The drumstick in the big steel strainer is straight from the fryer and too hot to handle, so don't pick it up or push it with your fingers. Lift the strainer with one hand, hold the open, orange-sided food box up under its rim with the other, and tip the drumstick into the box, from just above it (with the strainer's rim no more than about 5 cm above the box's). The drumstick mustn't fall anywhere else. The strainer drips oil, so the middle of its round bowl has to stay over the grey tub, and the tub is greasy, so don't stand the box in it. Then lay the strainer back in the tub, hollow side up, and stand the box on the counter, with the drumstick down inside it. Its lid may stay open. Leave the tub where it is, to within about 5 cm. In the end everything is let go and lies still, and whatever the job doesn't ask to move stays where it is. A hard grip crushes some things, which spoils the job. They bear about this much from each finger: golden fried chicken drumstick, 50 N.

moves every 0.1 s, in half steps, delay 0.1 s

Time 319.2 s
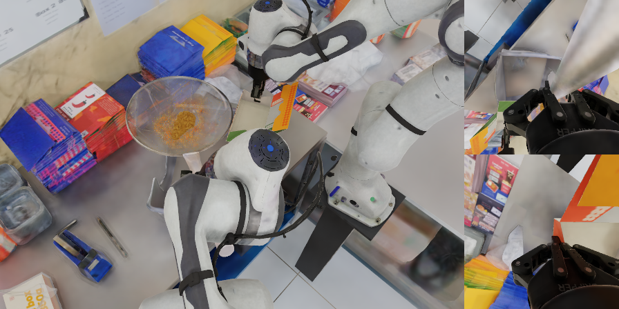C559 R520732444499600500474500403002e610609390 L479695348464589528407465491031e505648210

R492492480499516499498 L463434503514504514490
R493492484499512499498 L469438500514502511490
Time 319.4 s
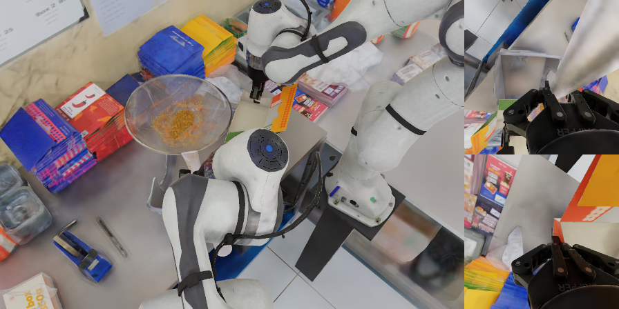C559 R519732442500600501472501404002e610609390 L478694349463588529407464492031e505649210

R494492492497510500498 L482450499511502509490
R496492496497508500498 L493462499508502506490
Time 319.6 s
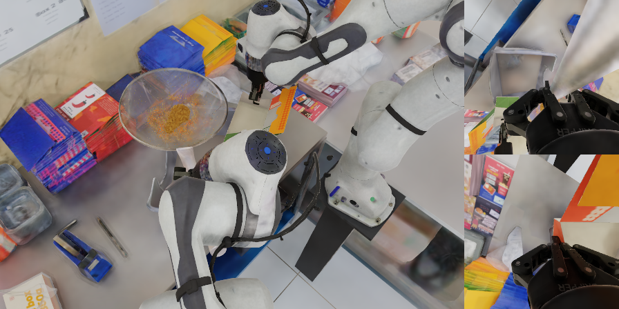C559 R519732441500600501471501404002e610609390 L475691349461586532408461491031e507651209

R497490497497508500498 L501478499
R497490497497508500498 L504492499
